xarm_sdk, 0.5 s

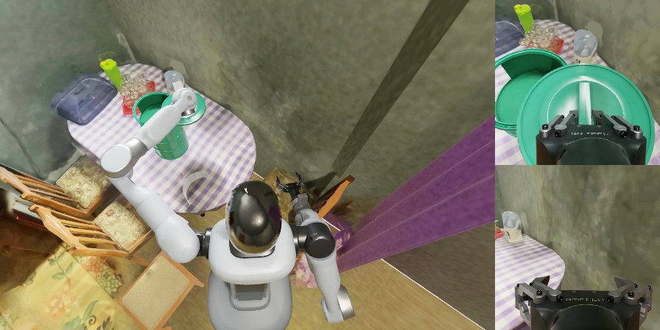R 415 -216 226, 95 16 -27, 16 -99 -3, 102. L 719 299 435, 60 21 -77, 33 -94 0, 23. Camera -190 29 1470, 47 -3 -88, -5 -100 1
right.set_servo_cartesian([415.3, -215.6, 225.9, -174.2, -74.1, 3.6])
right.set_gripper_position(850)
left.set_servo_cartesian([719.0, 299.0, 434.9, -179.8, -39.6, 19.0])
left.set_gripper_position(190)

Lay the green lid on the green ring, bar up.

left.set_servo_cartesian([743.7, 378.0, 431.5, -179.9, -39.6, 32.0])
left.set_gripper_position(0)
